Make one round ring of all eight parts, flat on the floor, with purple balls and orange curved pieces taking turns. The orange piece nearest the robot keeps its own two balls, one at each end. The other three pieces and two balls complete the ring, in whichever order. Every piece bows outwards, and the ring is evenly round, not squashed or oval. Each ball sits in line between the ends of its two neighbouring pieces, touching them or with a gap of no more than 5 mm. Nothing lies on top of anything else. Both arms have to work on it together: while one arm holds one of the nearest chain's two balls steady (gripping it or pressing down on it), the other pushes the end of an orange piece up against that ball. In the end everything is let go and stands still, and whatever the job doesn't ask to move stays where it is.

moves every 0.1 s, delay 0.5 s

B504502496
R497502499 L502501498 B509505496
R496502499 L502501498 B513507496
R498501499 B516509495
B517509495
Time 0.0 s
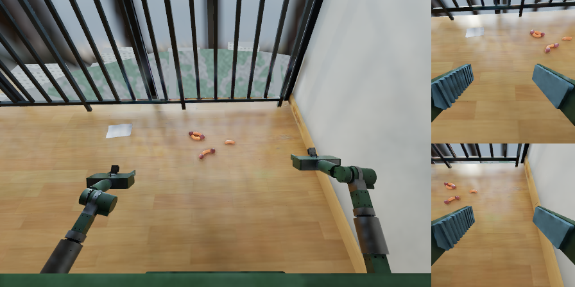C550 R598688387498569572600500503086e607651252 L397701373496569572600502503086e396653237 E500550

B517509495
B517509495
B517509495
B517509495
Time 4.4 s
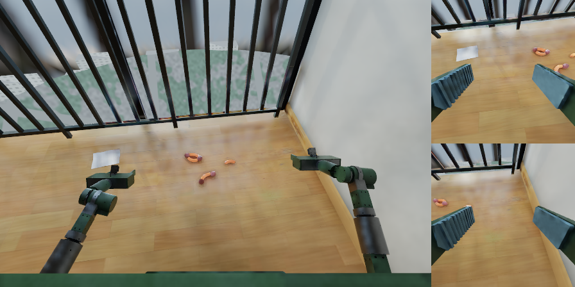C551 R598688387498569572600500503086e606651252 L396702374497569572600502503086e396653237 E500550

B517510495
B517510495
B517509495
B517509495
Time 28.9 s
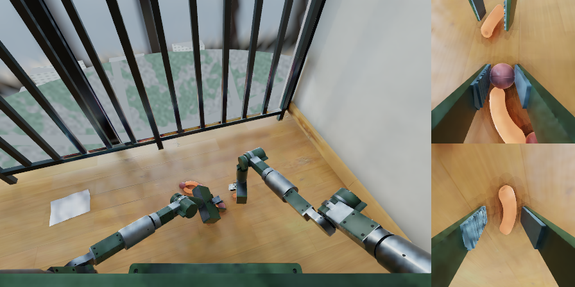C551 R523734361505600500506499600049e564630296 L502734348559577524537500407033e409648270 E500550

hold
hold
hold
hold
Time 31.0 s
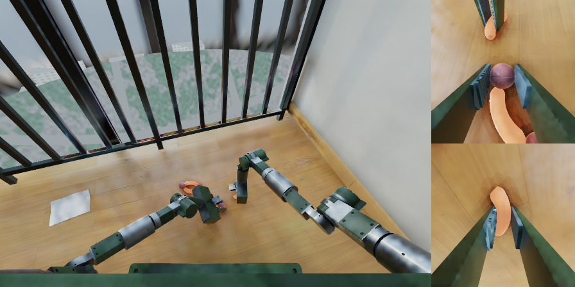C551 R524736361505600500507499600020e563630297 L502734348559577524537500407033e409648270 E500550

R499498501500500500508
R498500501
R497503501
R498501500500500500480
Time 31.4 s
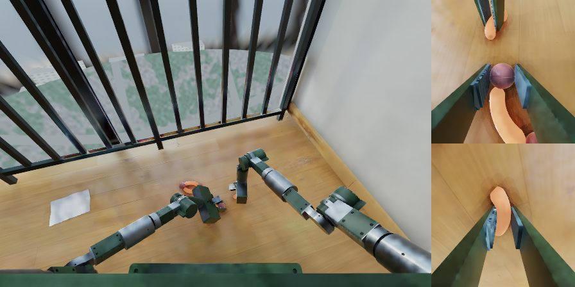C551 R524736361505600500507499600020e563630297 L502734348559577524537500407033e409648270 E500550

R499499500500500500480
R499499500500500500488
R500499501500500500488
R500499500500500500488
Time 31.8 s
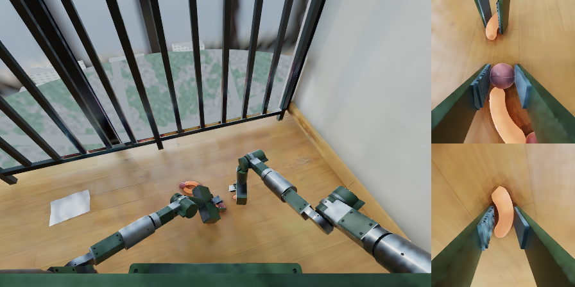C551 R524737360506600499507501600027e562629297 L502734348559577524537500407033e409648270 E500550

hold
hold
hold
hold
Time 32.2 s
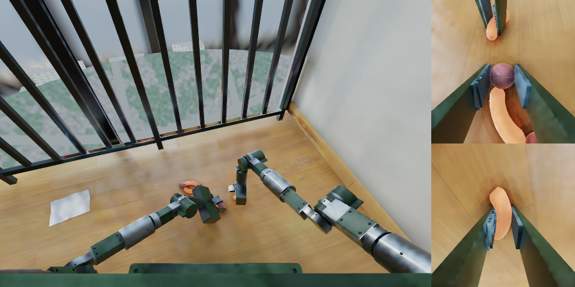C551 R524737360506600499507501600020e561629297 L502734348559577524537500407033e409648270 E500550

R500491497499506501490
R501482494498512501490
R503485487497514501490
R504490481496516501490
R501497479497516501490
R498502479497515501490
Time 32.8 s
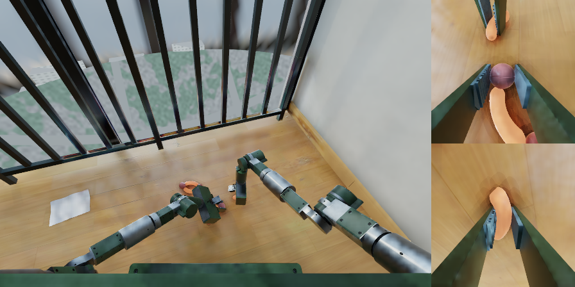C551 R523735360506600499510500599020e563630297 L502734348559577524537500407033e409648270 E500550

R499503486498508500490
R496504490498507501490
R493505490498510502490
R493505490498510501490
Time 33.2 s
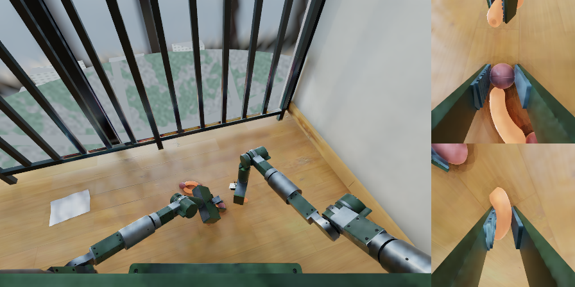C551 R523730354503600494534505594020e567634293 L502734348559577524537500407033e409648270 E500550

R496502494499505500490
R495502497500504501490
R494503498499505501490
R494502498499504501490
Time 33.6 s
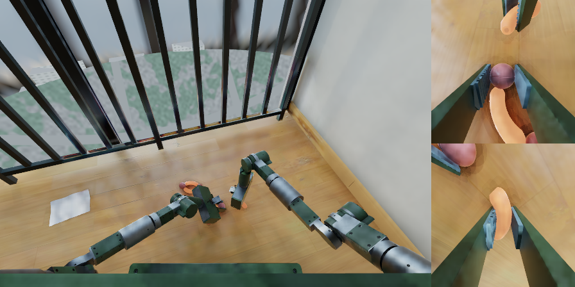C551 R523732349501600491545508589020e568636290 L502734348559577524537500407033e409648270 E500550

R495501498499504500490
R496502498499504500490
R495502499500503501490
R496501499500503501490
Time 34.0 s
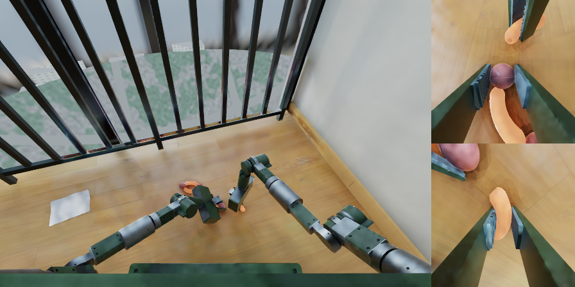C551 R521734346499599489554510584020e567637289 L502734348559577524537500407033e409648270 E500550

R496501499499503500490
R498500499
hold
hold
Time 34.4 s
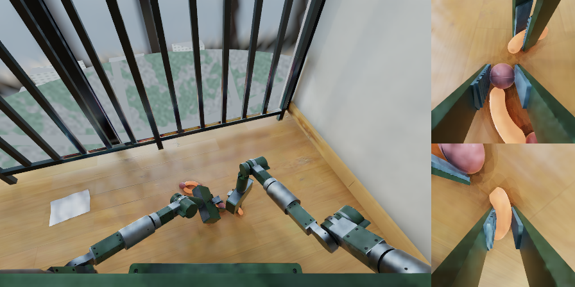C551 R519736345497599488559511580020e565636288 L502734348559577524537500407033e409648270 E500550

hold
hold
R495500501
R492500501500501500490
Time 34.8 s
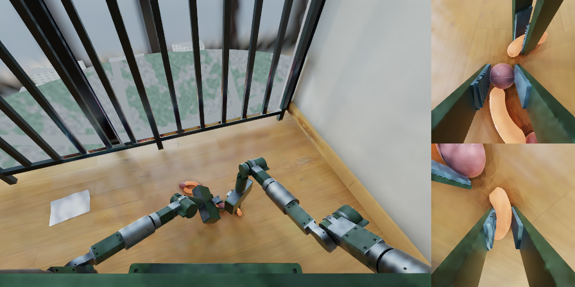C551 R518736344497599487561512578020e564636289 L502734348559577524537500407033e409648270 E500550

R492499501
R496500500
R496499500
R495499500
R495499500
R495499500
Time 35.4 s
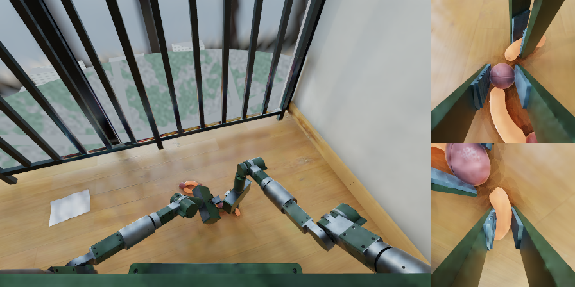C551 R515736344497599487562513578020e562635289 L502734348559577524537500407033e409648270 E500550

R494499500
R495499499
R497499500
hold
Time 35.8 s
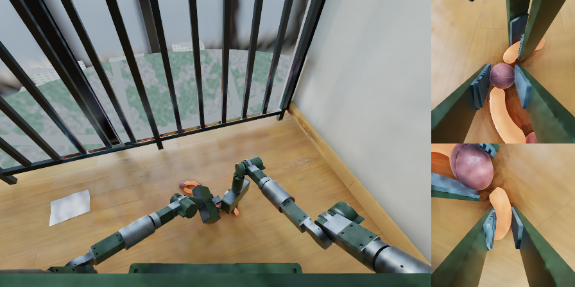C551 R515736344498599487562512578020e561634290 L502734348559577524537500407033e409648270 E500550

hold
hold
L500499500500500500517
L500499500500500500517
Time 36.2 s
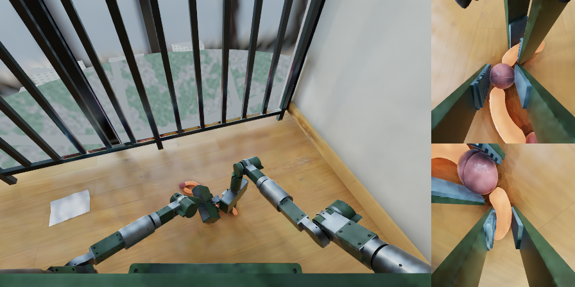C551 R513736345497599487562512578020e560633291 L502734348559577524537500407033e409648270 E500550

L500499500500500500507
hold
hold
hold
L497494499
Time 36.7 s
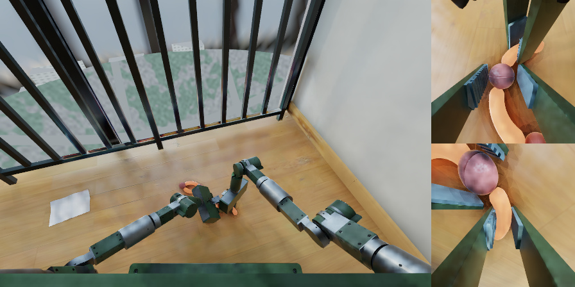C551 R512736345497599487562512578020e560633291 L502734348559577524537500407049e409648270 E500550

L494490498
L493488497
L492489496
L492488497
L493490498
L494490498500500500492
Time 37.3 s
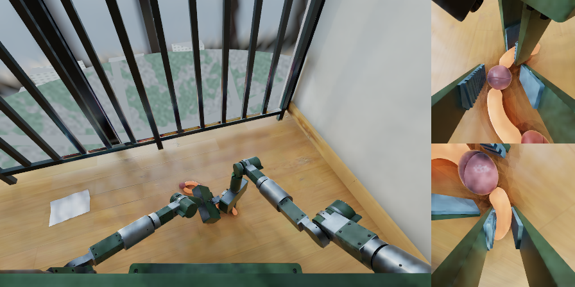C551 R512736345497599487562512578020e560633291 L502732347560577524536500407049e407648269 E500550

L495488498500500500492
L495486499
L495487498
L496487498
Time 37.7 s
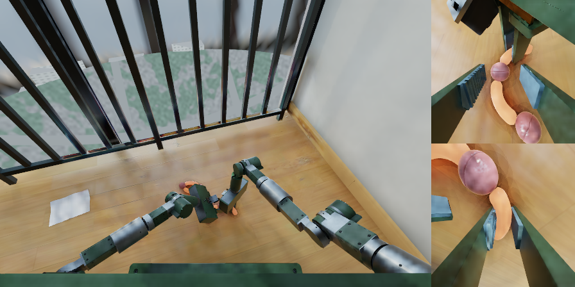C551 R512736345497599487562512578020e560633291 L498727346560577523536500407049e403650266 E500550

L496487498
L497491499
L498497500
hold
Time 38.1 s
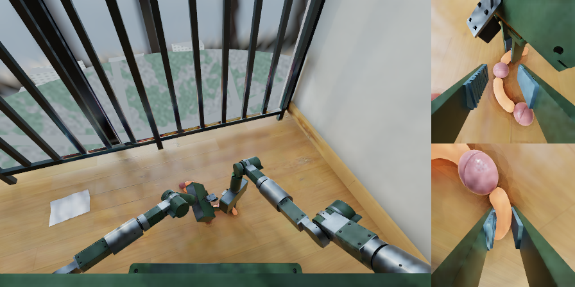C551 R512736345497599487562512578020e560633291 L496721345560577524536500407042e401650265 E500550

hold
hold
L499501502500501500500e500498503
L494507506500503502500e500496511
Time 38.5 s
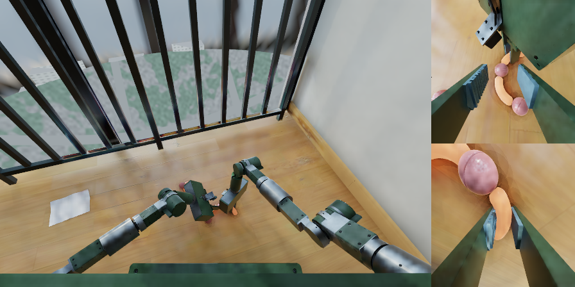C551 R512736345497599487562512578020e560633291 L495718345560577524536500407042e399650264 E500550

L488512513499506505500e500492521
L483516519499509506500e501488531
L477517525499511507500e501484537
L473513530499511507500e501480542
L470508534498511505500e501476545
L468502535498511504500e502473545
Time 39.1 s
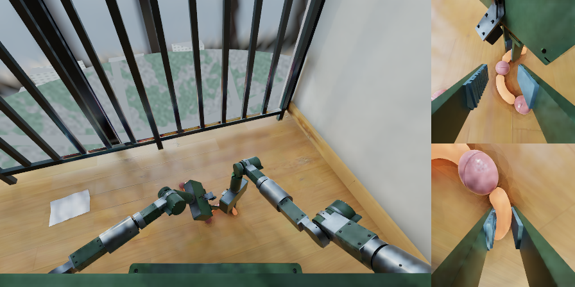C551 R512736345497599487562512578020e560633291 L493720346559578521533501406042e399649267 E500550

L468495537499509503500e501470544
L470489535499508501500e501469541
L473484533500507499500e501469536
L477481530500506498500e501470532
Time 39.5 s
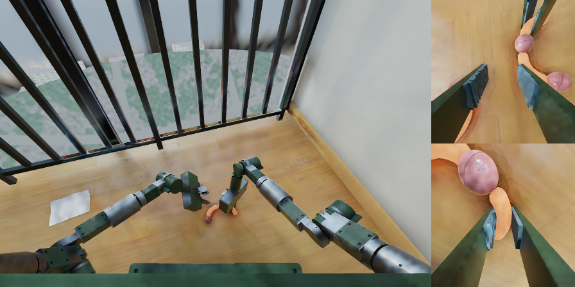C551 R512736345497599487562512578020e560633291 L482728356553584510517501401042e399642283 E500550

L482481525500504498500e502473526
L488483520501503498500e501479519
L494489511e500488510
L498495504e500495504
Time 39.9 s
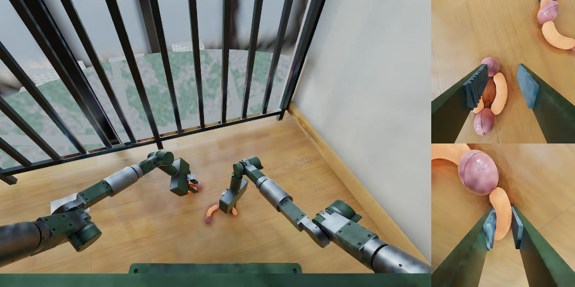C551 R512736345497599487562512578020e560633291 L468726372551586500501500400042e399629302 E500550

hold
hold
hold
hold
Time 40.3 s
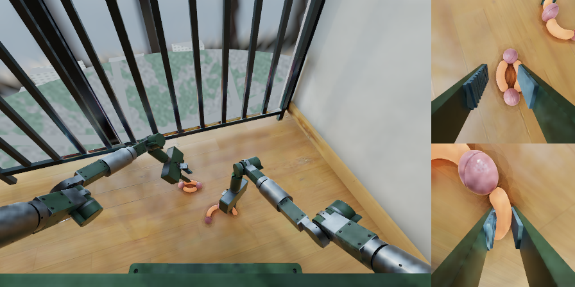C551 R512736345497599487562512578020e560633291 L462720380553585498496501400042e400621310 E500550

L498505500
L496511501500498500500
L495512501
L497508501
L500507501500498500500
L501507501
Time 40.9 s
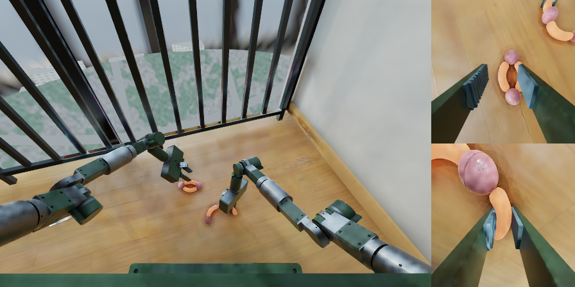C551 R512736345497599487562512578020e560633291 L462720380553585498496500400042e400620311 E500550

L501507500e513493508
L503505502500499499500
L501508501
L500507500
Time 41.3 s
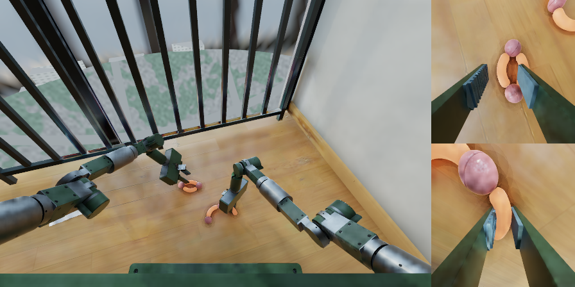C551 R512736345497599487562512578020e560634291 L460726380553585499499500400042e405617314 E500550

Re504510497 L501505500499499500500
L501505501
R500498499 L502505500
L502506500
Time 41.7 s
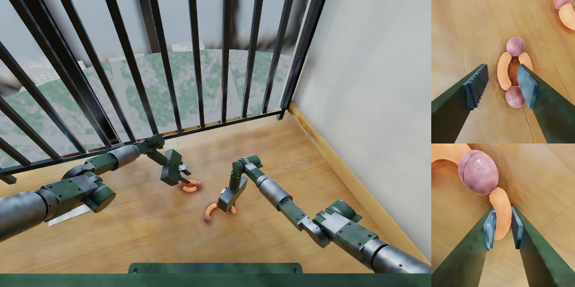C551 R511734346496599488562512578020e560634290 L460727380553585500500501400042e409614315 E500550

L502505500
L502505500
R500498500 L502505500
L502506500
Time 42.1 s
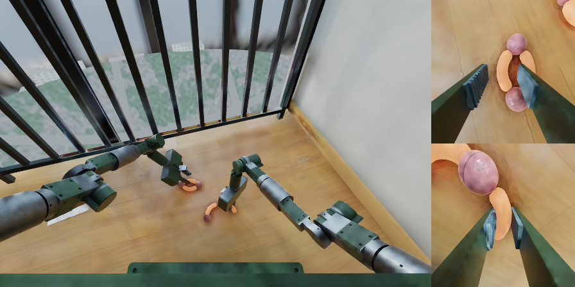C551 R514737343496599488561512579020e564639289 L463731378553585501501500400042e412618312 E500550

L502505500
L502505501
L502505500
L502505500
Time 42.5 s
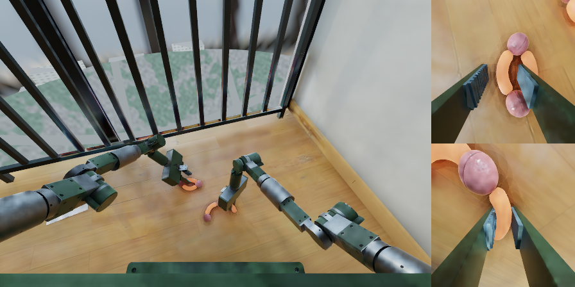C552 R518734342496599488560512579020e569638287 L467730376553585502502500400042e417617310 E500550

R500498500 L501503500
L500502500
hold
hold
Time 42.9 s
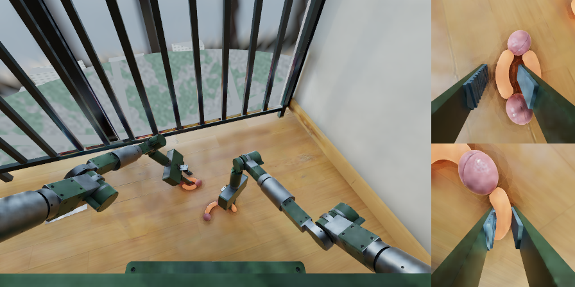C552 R518732342496599488560512579020e570638287 L468730376553585501502500400042e417617310 E500550

hold
hold
hold
hold
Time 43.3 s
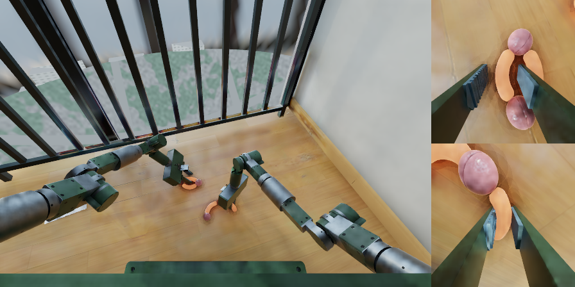C551 R519728342496599488562512578020e570636286 L470728377553585500500500400042e418615312 E500550

L500502501500499500500
L501504501501498501500
L501503500501499501466
L501501500500500500466
L500499500500500500482
L500501500500500500488
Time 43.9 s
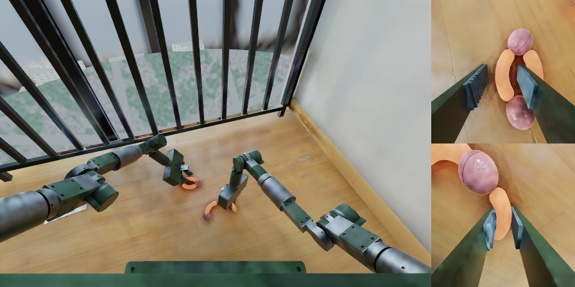C551 R519728342496599488562512578020e570636285 L470728377553585501501500400042e418615312 E500550

L500501500500500500488
L500501501500500500488
hold
hold
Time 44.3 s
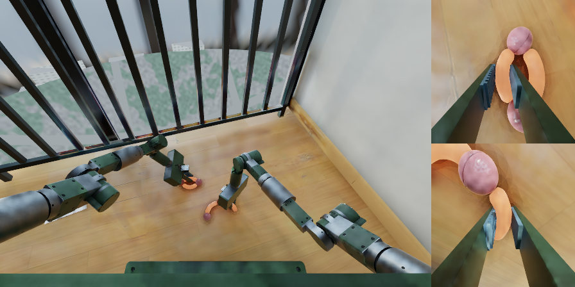C551 R519728342497599488561512578020e570637285 L470728377553585501502500400020e419615312 E500550

hold
R500501500500507500490 L494500501500499500490
R499501499500513501490 L488500502
R499501498500511501490 L489499502501498500490e509481512
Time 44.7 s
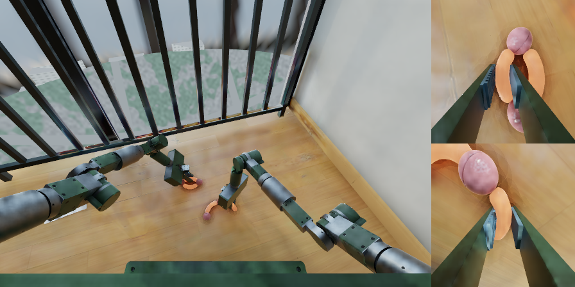C551 R519728342497599488561512578020e570637285 L471728377553585501502500400020e419614312 E500550

R499501498500511500490 L489499501e510480512
R498501498500513500490 L490496502500498500490e502487508
R499501499500510500490 L489499500
R500502499500511500490 L490498499
R499502498500513500490 L489499496500498500490
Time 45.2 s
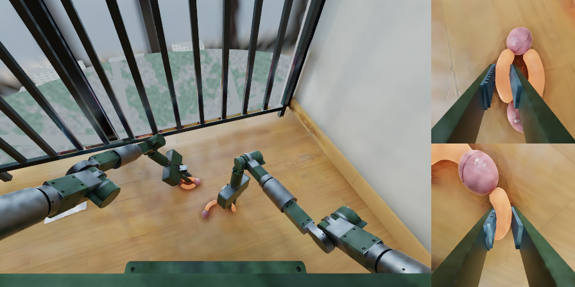C551 R518728341494599488572513569020e571638284 L467728377553585502504500400020e420611314 E500550

R499501498500510500490 L491499497
R499501499500511500490 L494498495
R499501499500514500490 L494499490500498500490
R499501499500511500490 L496499492
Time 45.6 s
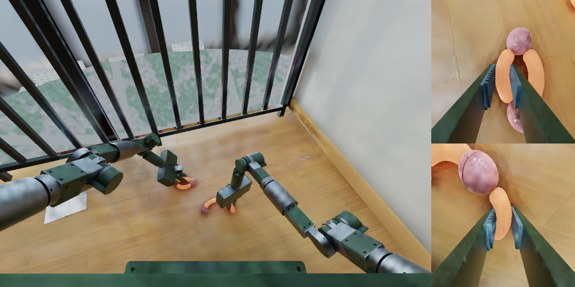C551 R518728341492599490583512554020e571639281 L461728376552585503505500400020e422604318 E500550

R498501498500510500490 L499499492
R498501498500513500490 L500500489501498500490
R499501499500511501490 L500500490
R499501499500510501490 L502499491500498499490
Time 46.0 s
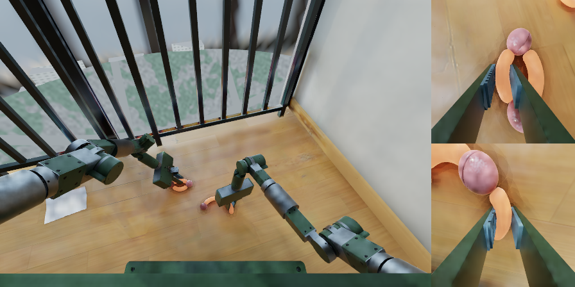C551 R517728340491599491591512540020e571640279 L458728373552585504507500400020e422599320 E500550

R498501498500513500490 L503500489
R499501498500511500490 L503500491500499500490
R499501499500511500490 L504500491500498500490
R499501499500513500490 L505500490
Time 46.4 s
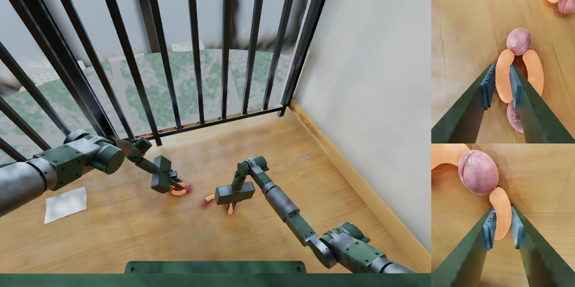C551 R517728340489599493596512523020e571642277 L457728368552585505510500400020e424594322 E500550

R499501498500511500490 L504500491500498500490
R498501498500511500490 L505500491
R498501498500512500490 L507500490500498500490
R498501498500511500490 L506500492
